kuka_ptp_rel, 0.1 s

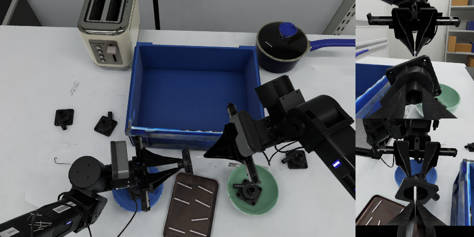R joints 28 89 87 -64 -52 -63, 239 -30 207, -19 82 -54, 98 21 -1, 2. L joints -24 80 18 70 53 -7, 225 42 172, 19 -98 8, -98 -19 3, 17. Camera 41 32 776, 44 1 -90, 3 -100 0

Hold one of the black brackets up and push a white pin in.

R: GRIP(0.0)
L: PTP_REL {A1 0.12, A2 -0.03, A3 -0.10, A4 -0.27, A5 -0.15, A6 -0.24}
L: GRIP(0.0)
